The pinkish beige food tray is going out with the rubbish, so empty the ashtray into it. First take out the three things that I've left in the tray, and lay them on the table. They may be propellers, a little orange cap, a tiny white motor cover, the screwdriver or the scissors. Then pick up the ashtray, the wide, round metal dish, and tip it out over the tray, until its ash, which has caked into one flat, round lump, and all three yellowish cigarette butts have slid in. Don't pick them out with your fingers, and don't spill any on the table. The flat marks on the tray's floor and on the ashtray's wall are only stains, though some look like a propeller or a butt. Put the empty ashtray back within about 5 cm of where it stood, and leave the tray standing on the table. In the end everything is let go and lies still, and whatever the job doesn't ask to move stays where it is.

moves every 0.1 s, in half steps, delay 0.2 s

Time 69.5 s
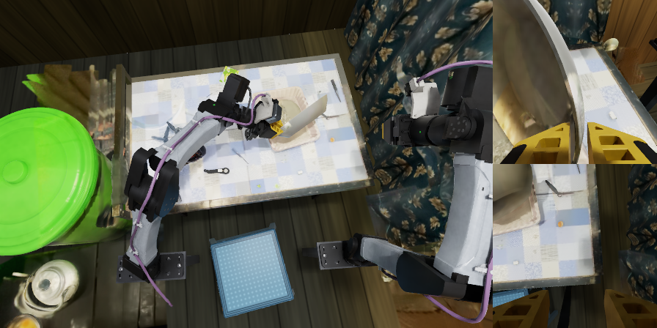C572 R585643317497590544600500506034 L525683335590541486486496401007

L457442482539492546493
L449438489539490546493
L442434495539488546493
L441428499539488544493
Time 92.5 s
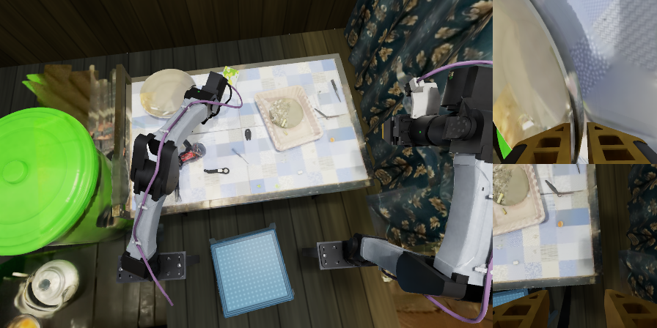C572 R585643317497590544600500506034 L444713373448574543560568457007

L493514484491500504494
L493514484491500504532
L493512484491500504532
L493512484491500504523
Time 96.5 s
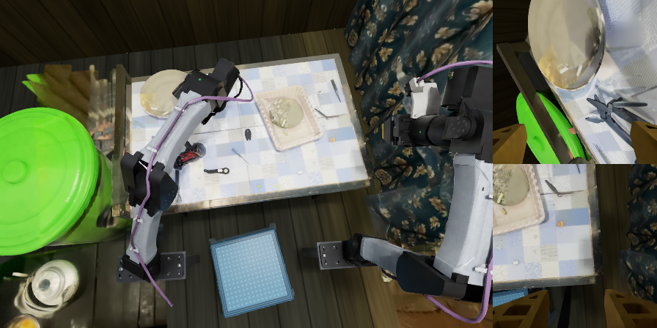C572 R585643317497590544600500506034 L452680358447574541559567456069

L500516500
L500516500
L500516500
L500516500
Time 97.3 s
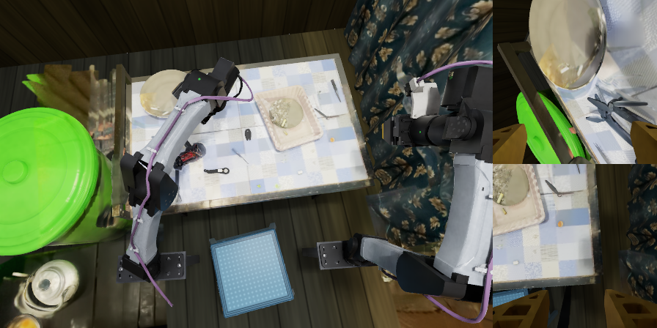C572 R585643317497590544600500506034 L452680358447574541559567456069

L500514500
L500514500
L500514500
L500514500
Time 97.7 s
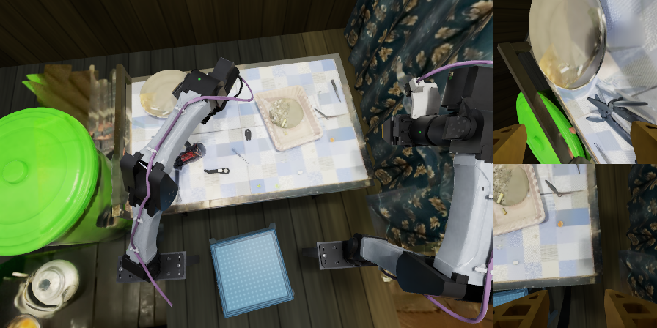C572 R585643317497590544600500506034 L452680358447574541559568456069

L500514500
done
